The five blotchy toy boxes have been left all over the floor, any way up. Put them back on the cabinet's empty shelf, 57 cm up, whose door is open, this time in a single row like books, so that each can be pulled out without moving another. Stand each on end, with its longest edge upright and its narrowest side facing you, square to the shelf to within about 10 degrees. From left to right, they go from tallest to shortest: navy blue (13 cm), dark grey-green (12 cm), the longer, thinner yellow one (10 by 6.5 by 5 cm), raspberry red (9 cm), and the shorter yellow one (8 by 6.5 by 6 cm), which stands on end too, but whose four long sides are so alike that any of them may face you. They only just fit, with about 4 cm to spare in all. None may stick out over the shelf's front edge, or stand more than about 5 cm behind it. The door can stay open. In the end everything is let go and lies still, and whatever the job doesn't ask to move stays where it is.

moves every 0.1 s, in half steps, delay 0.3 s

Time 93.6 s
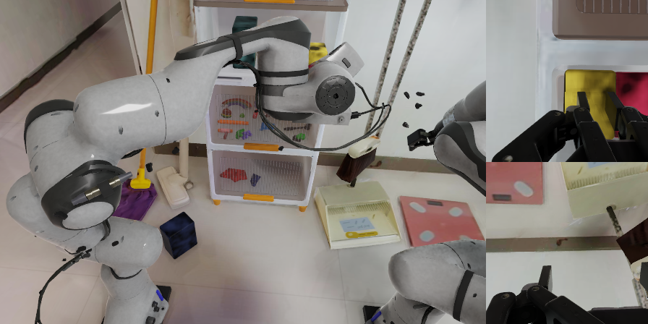C542 R633649430505587550400500508088e631613279 L548599455509533594401500510026e434583343

L513486535
L513486537
L513486537
L513486537
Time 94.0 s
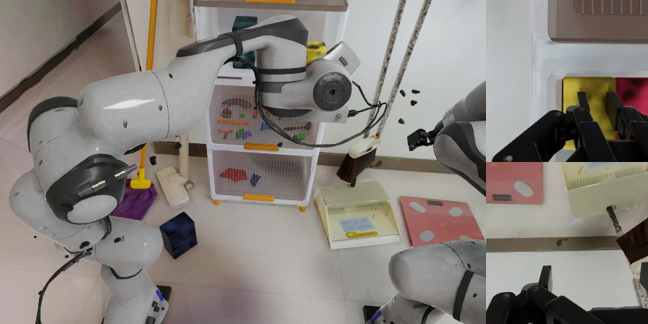C542 R633649430505587550400500508088e631613279 L548600458509534594401499510026e435583345

L513486535
L512486527
L512486523
L514484519
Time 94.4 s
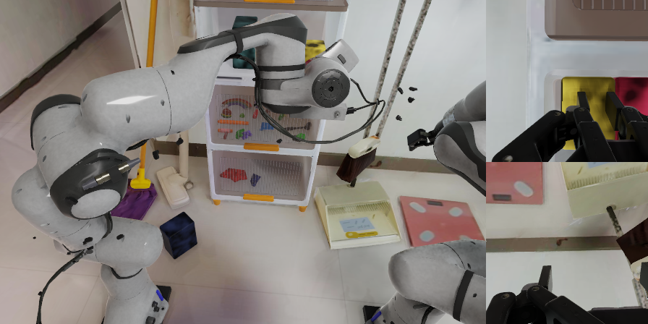C542 R633649430505587550400500508088e631613279 L548601461509534594401499510026e435583347

L514484517
L512484517
L512484517
L511488513
L511494509
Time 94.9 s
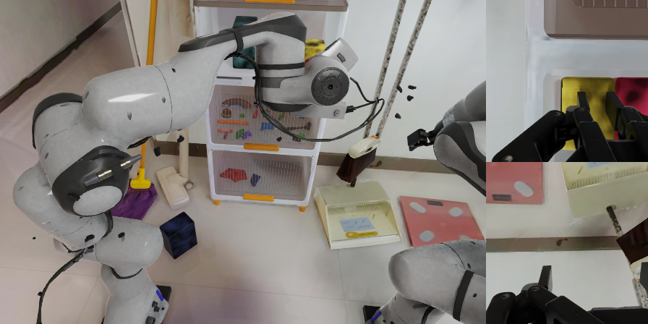C542 R633649430505587550400500508088e631613279 L548600462509534594401499510026e436582349

L508498503
hold
hold
L496500496
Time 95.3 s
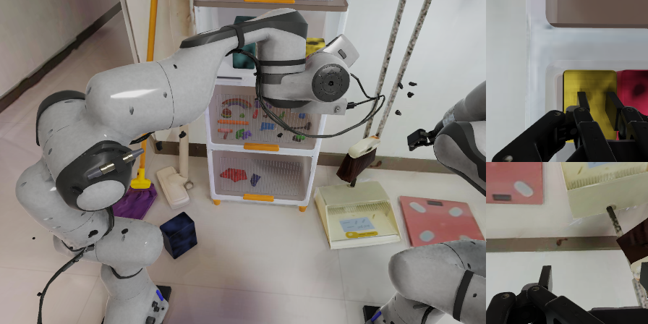C542 R633649430505587550400500508088e631613279 L550599464510533594401499511026e436582350

L496500496
L494500497
L494500499
L494500499
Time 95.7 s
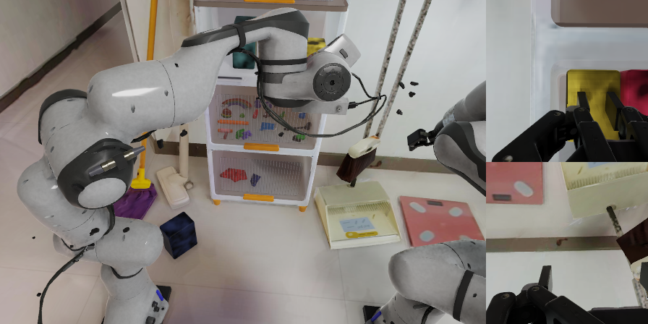C542 R633649430505587550400500508088e631613279 L550599464511533594401499512026e436582351

L494500499
L496500496
L496500496
L498500496
L491504469492502501500
L485508441486508501500
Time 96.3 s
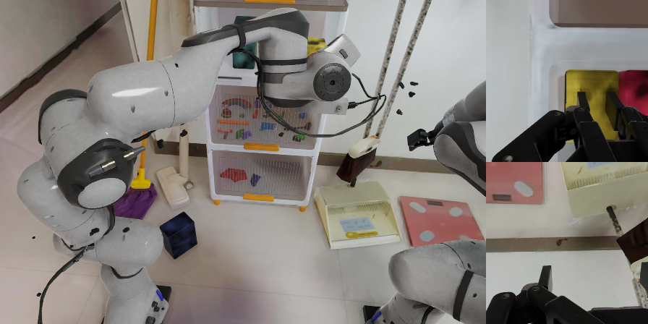C542 R633649430505587550400500508088e631613279 L550599464510533594401499511026e436582351

L469522422478512504500
L451532416476516506500
L439538417477518508500
L449532440482516506500
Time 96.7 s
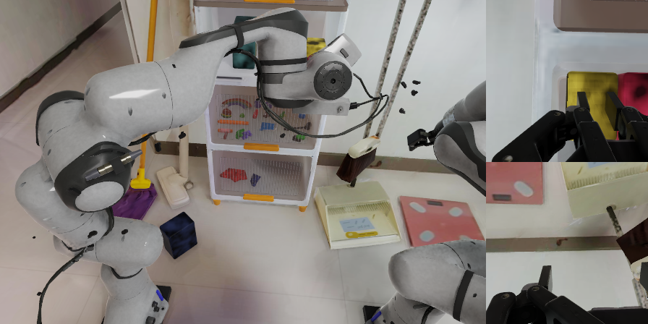C542 R633649430505587550400500508088e631613279 L550600459511538592401501512026e434582347

L444542451482516506540
L438554457480518506540
L432566458477522508540
L445554465480520506540
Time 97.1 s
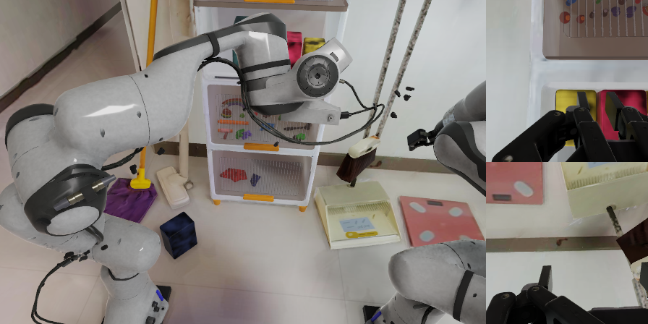C542 R633649430505587550400500508088e631613279 L542603449515547587401500517028e427584339

L441554467480520506540
L439558465480522506532
L433568464476522506523
L447556470482520504513
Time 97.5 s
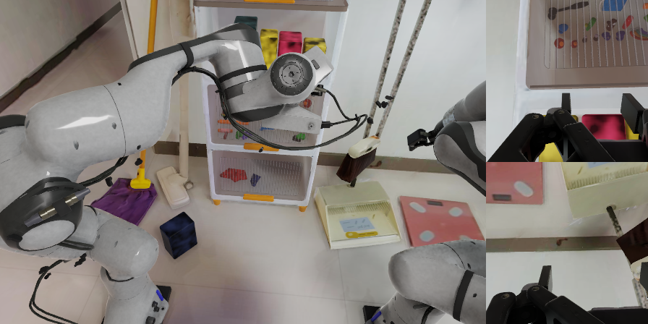C542 R633649430505587550400500508088e631613279 L534611444517556581403498522066e419585334

L445556471482520504500
L443560471480522506500
L437568469476524506500
L449556472480522504500
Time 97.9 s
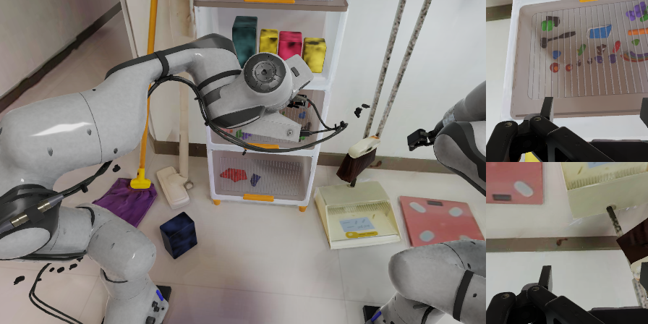C542 R633649430505587550400500508088e631613279 L525619441519564574404497528089e410587332

L447558472480522506500
L445562469478522506500
L437572467477522508500
L449558470480520506500
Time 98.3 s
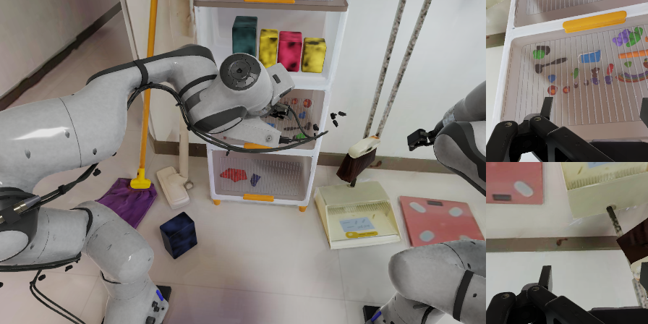C542 R633649430505587550400500508088e631613279 L516627439521571567406496534089e402589331

L447560468479520508500
L445564467477522508500
L439572465475522510500
L451558470478520506500e452522498
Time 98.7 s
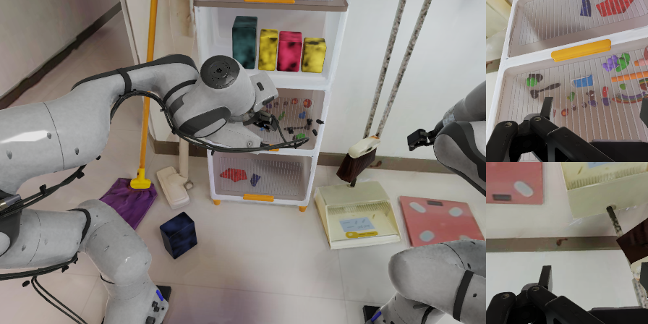C542 R633649430505587550400500508088e631613279 L507635437522578559409495540089e395591331

L451560468478520506500
L449562468477522508500
L441570467475524508500
L455558470478520506500
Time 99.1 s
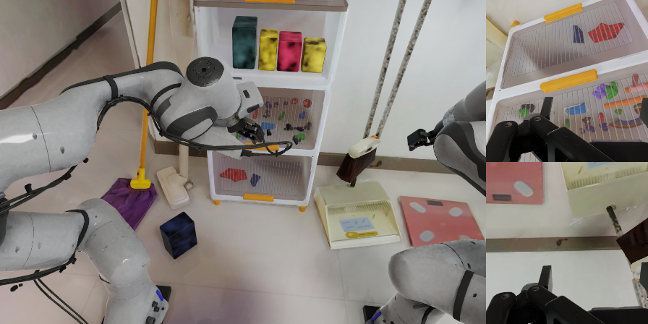C542 R633649430505587550400500508088e631613279 L498644435520585549411494545089e390593331

L457560468478520506500
L455564464476522506500
L449572462475522508500
L461558467478520506500
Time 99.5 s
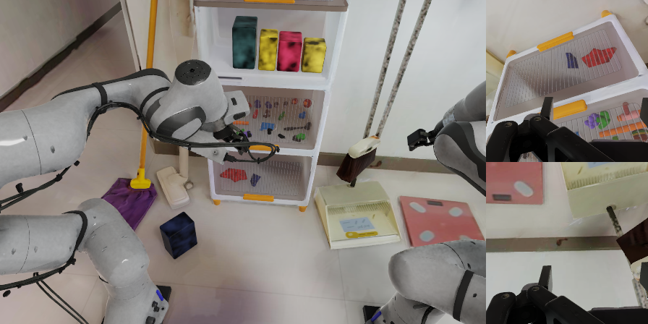C542 R633649430505587550400500508088e631613279 L489652433516590540414493550089e386595331

L461560467478520506500
L459562465476520506500
L453572464473522508500
L465558467476520504500
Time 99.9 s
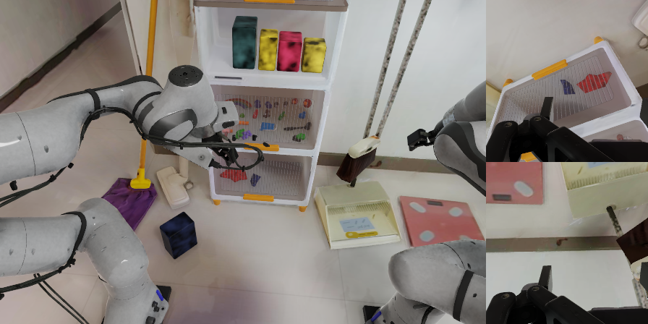C542 R633649430505587550400500508088e631613279 L481661430511594531417492555089e383597331

L465560467476520506500
L463564465476520506500
L455572464475520508500
L465560471478518506500
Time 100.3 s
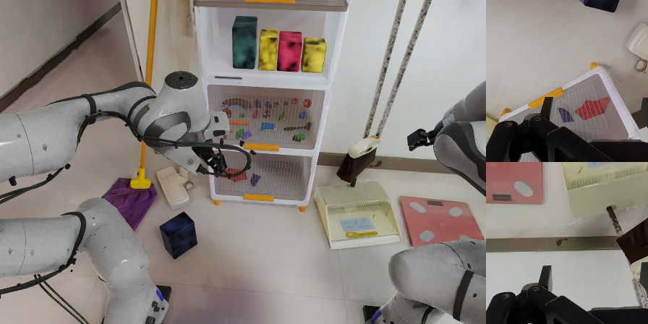C542 R633649430505587550400500508088e631613279 L472670428506598521420492560089e381597332

L464562473479518508500
L458566476477518512500
L450576476475518514500
L460564483479516512500
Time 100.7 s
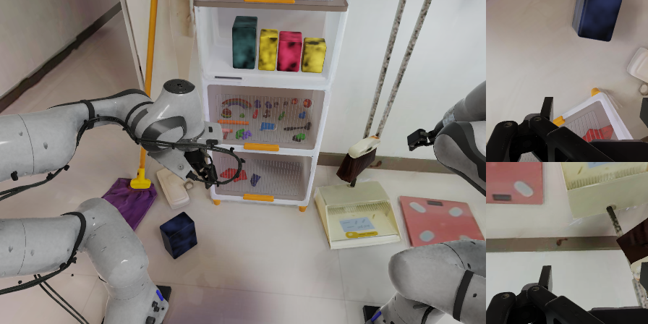C542 R633649430505587550400500508088e631613279 L466678424501599510423495564089e381597333

L459568486477516512500
L455572486477516514500
L450578484475516516500
L459568486477514514500
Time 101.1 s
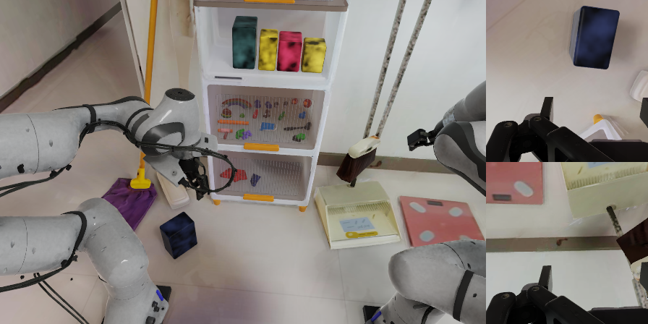C542 R633649430505587550400500508088e631613279 L459687420494600500427496568089e382596335

L467564487479512512500
L475558490481512510500
L479554492483512508500
L484550495484512505500
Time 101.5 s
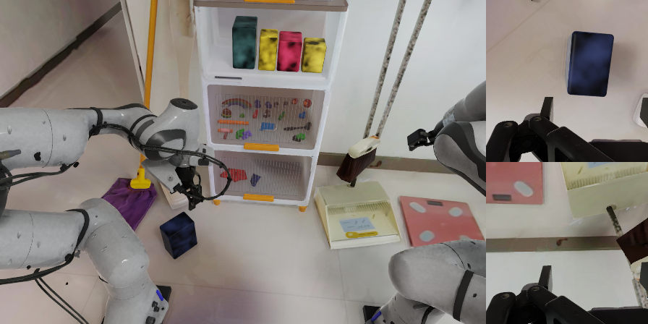C542 R633649430505587550400500508088e631613279 L452697418486599491429496570089e386592339

L488544497486510505500
L492540501490510503500
L496534502492510501500
L498532502492510499500
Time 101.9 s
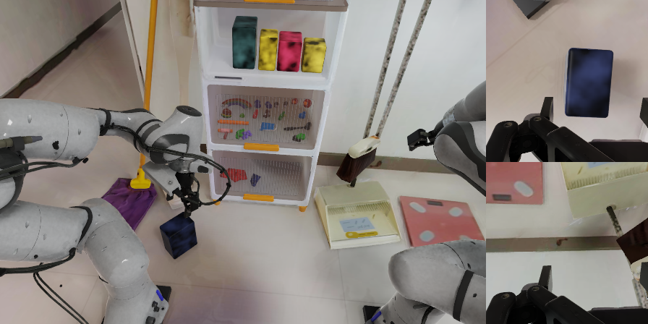C542 R633649430505587550400500508088e631613279 L449702416480597484430497572089e390589343

L498530502492510499500
L498530502492510499500
L500526504494508497500
L505522506496508496500
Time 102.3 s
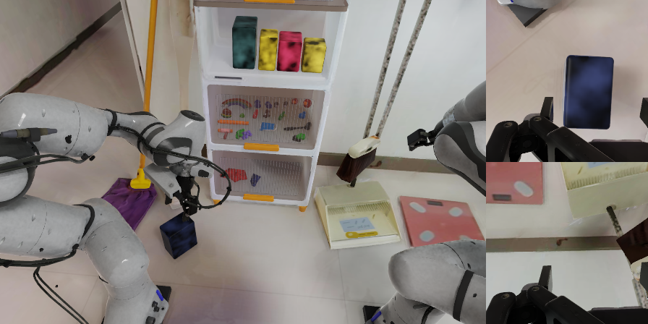C542 R633649430505587550400500508088e631613279 L447706416476595481431497572089e394587346

L505516506495508494500
L506512505497508494500
L506510505497508494500
L506510505497508494500
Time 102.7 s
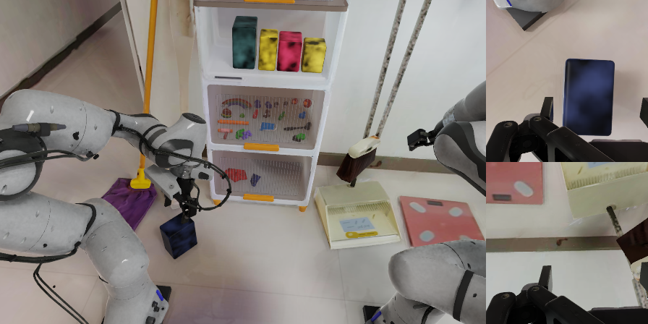C542 R633649430505587550400500508088e631613279 L446707415475595480431497572089e395586348

L506510503497508494500
L504508502498506496500
L504506500
L504502498
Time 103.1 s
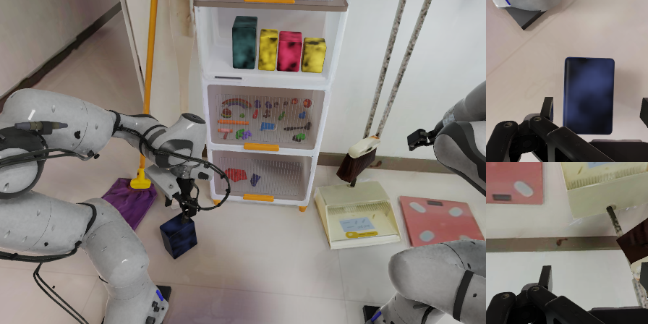C542 R633649430505587550400500508088e631613279 L447708416477595480433499574089e396585349

L504500498
hold
hold
hold
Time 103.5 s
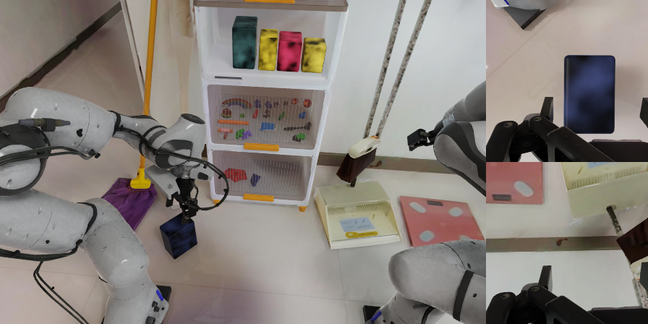C542 R633649430505587550400500508088e631613279 L447709416477595479434500575089e396585350

hold
L498528498
L498558496
L495556494
L491564491
L491566493
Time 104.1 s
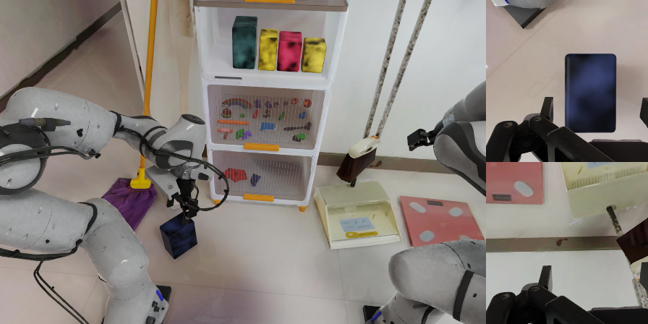C542 R633649430505587550400500508088e631613279 L448711416478596480434501575089e397585351

L492560495
L491552493
L494534495
L496518498
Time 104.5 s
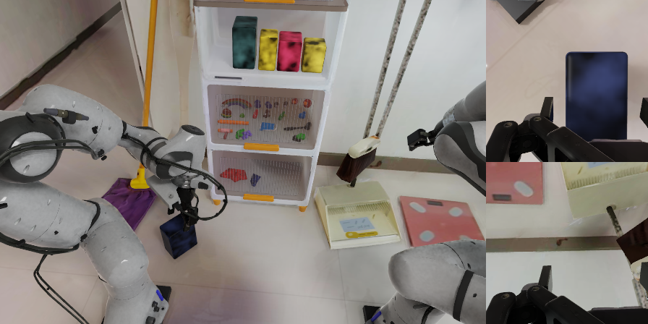C542 R633649430505587550400500508088e631613279 L447720415478595480435501576089e402583355

L498508498500498502460
L498504500500498502460
L498502500500498500460
L500502500500498500460
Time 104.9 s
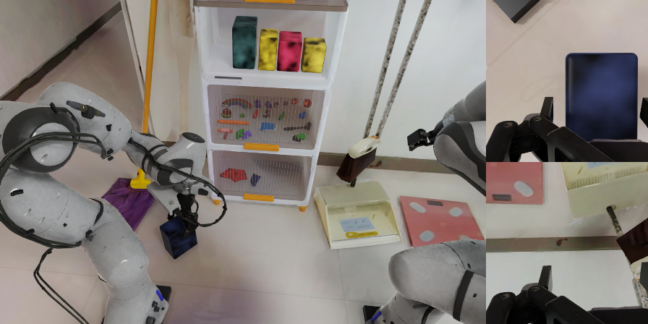C542 R633649430505587550400500508088e631613279 L446724415477595479435501576087e405582359

L500502500500498500460
L500502496500498500460
L500502496500498500460
L500502496500498500460
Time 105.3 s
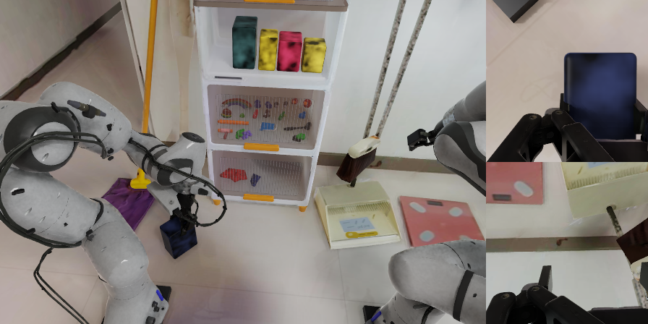C542 R633649430505587550400500508088e631613279 L446724415477595479434501576060e405582359

L500502496
L500502496
L500502496
L500502496
L508482495500488500490
L516462495500480500490
L543448492500468500490
L567436490500460500490
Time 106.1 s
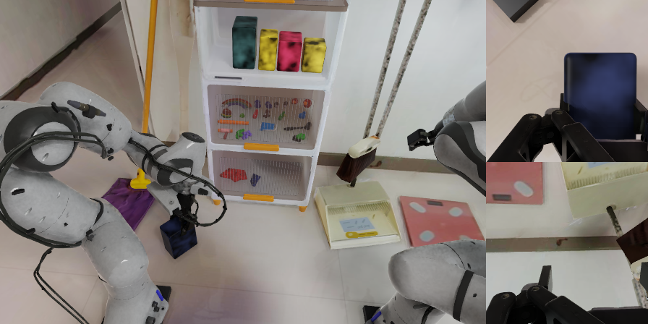C542 R633649430505587550400500508088e631613279 L446724415477595479433500575060e405582359

L590436492500456500490
L600440491500456500490
L604452491498454500490
L605462489496454502490
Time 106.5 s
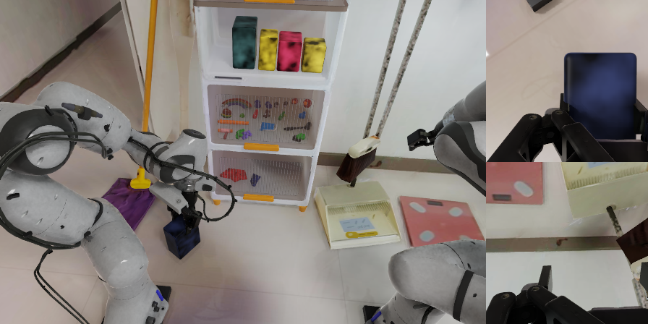C542 R633649430505587550400500508088e631613279 L453720413482595476420500560060e405582358

L576472493496468502490
L576478495496468504490
L586484497496464502490
L572484500496472500490
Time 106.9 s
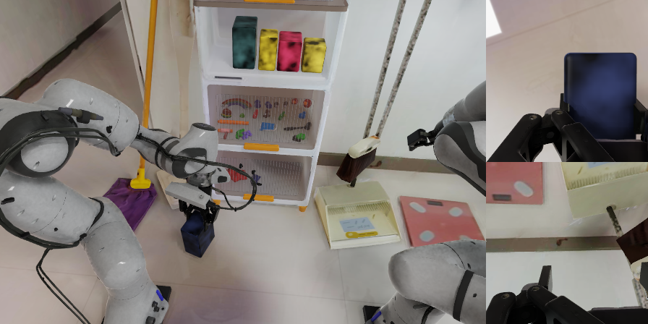C542 R633649430505587550400500508088e631613279 L466716411489596473408501540060e407581359

L582490501498470500490
L590496500500464500490
L576494501500472500490
L578500499500474500490
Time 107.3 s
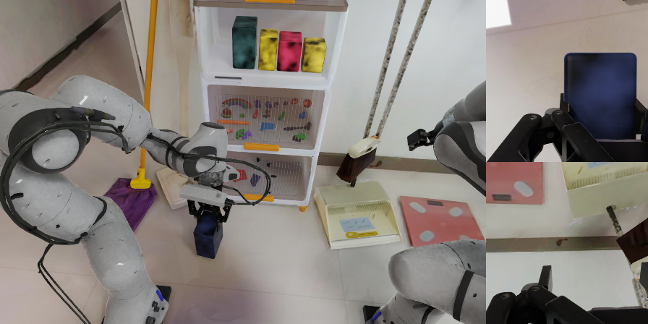C542 R633649430505587550400500508088e631613279 L475716409493595470403500524060e412581362

L576502501498474498490
L576502501498474498490
L562500503500482498490
L552504503500484498490
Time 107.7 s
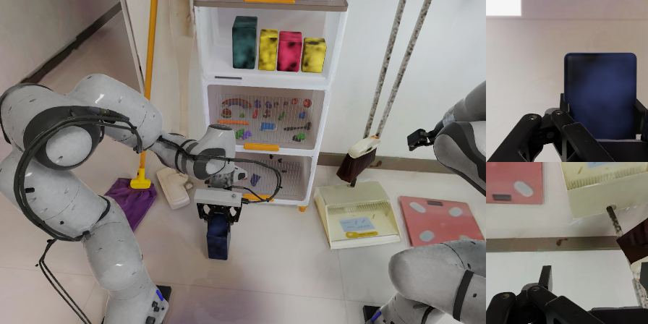C542 R633649430505587550400500508088e631613279 L484718408497595470400499508060e417580365

L546506502500484498490
L542506502500486498490
L540504503500488496490
L540502503500490496490
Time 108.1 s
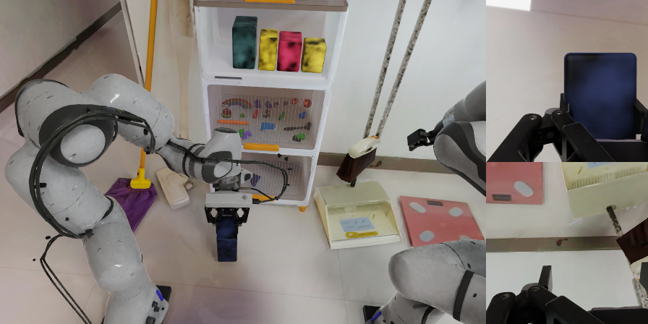C542 R633649430505587550400500508088e631613279 L489720408500595469400499497060e422580367

L540500503500490496490
L538500503500490496490
L538500503500492496490
L534496503500494496490
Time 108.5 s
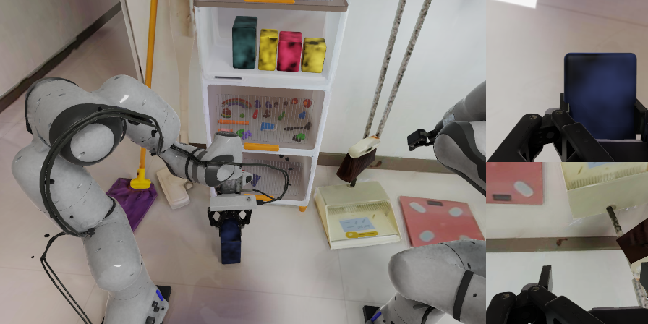C542 R633649430505587550400500508088e631613279 L491723408502595470400499491060e425580369

L532492501
L528492502
L528492502
L526492502
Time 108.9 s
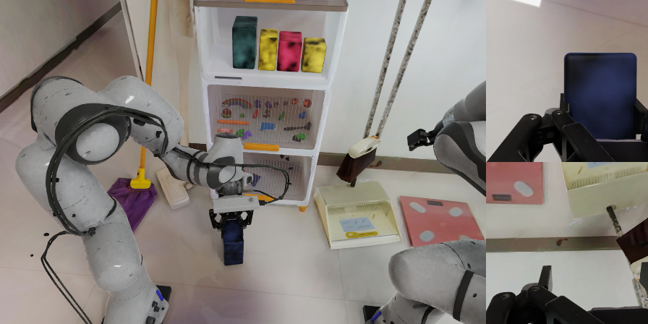C542 R633649430505587550400500508088e631613279 L493724408503595470401499486060e427581370

L526492502
L522492502
L516492503
L508492503
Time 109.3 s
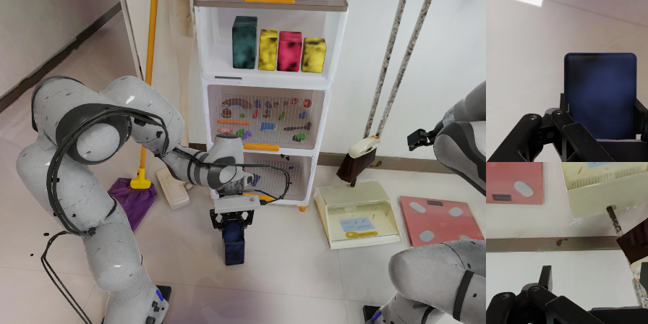C542 R633649430505587550400500508088e631613279 L494724408504595470401499486060e427581370

L502494502
L498496498
L496496496
L496498496
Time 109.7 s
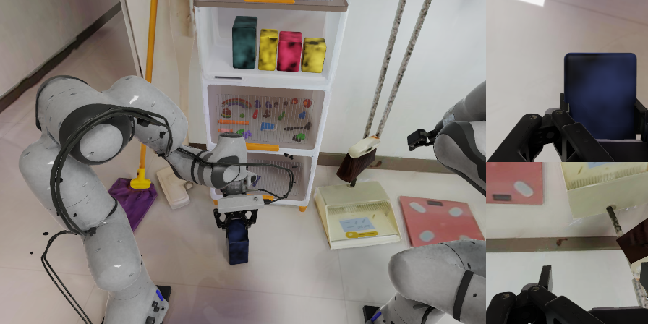C542 R633649430505587550400500508088e631613279 L496724408504595470401500486060e428581370

L496498496
L496498496
L496498496
L496498498
L496498498
L496498500
L498496500
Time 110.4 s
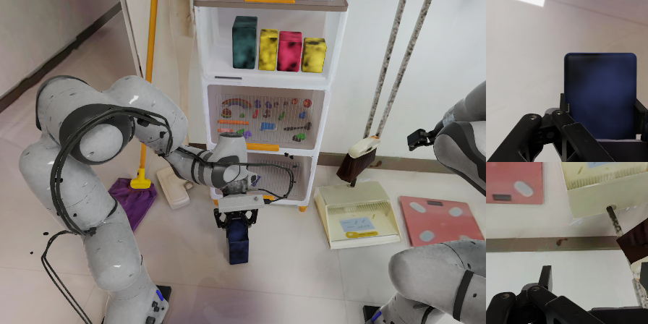C542 R633649430505587550400500508088e631613279 L496724408504595470401500486060e428581370

L498496500
L498496500500500500529
L498496500500500500529
L498498502500500500529
L498498502500500500522
L496500502500500500513
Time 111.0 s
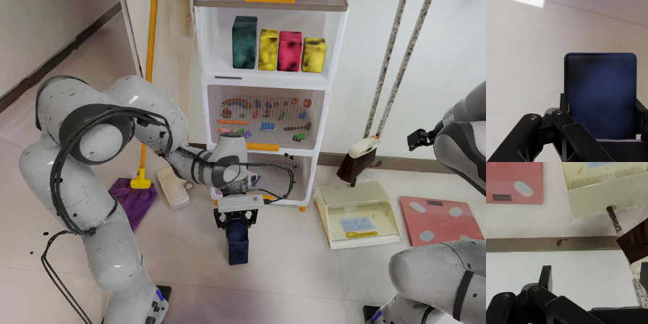C542 R633649430505587550400500508088e631613279 L496723408504595469401500487067e428581370

L496502500
L496504500
L498504500
L498504500
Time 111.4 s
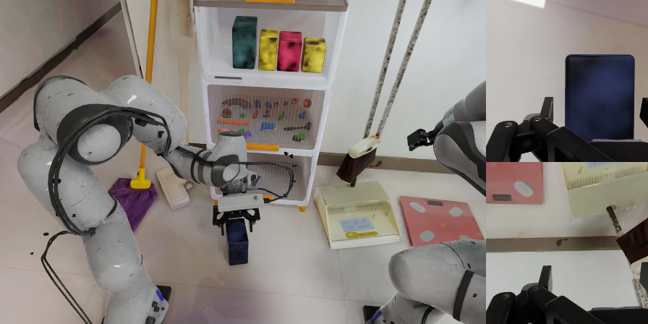C542 R633649430505587550400500508088e631613279 L496723408505595469401501486089e427581369

L498504500
L498504500
L498504500
L498504500
L499462506
L497420514
L499414514510500501500
L501420512522498502500
L503446492537496505500
L503470470547496508500
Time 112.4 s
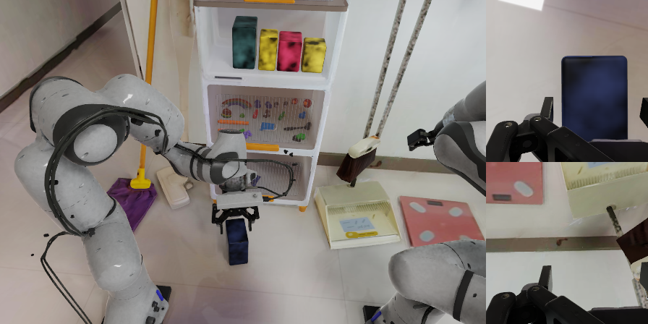C542 R633649430505587550400500508088e631613279 L496717409504595469401500488089e424580367

L502490458555496507500
L502502456559496505500
L501506460560494503500
L501508466560494501500
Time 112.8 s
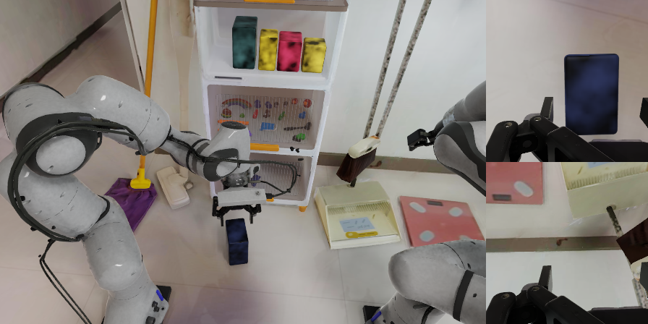C542 R633649430505587550400500508088e631613279 L497711407500599486401498489089e415580360

L503510470560494501500
L505510469560496501500
L508512471558496499500
L512512471558498499500
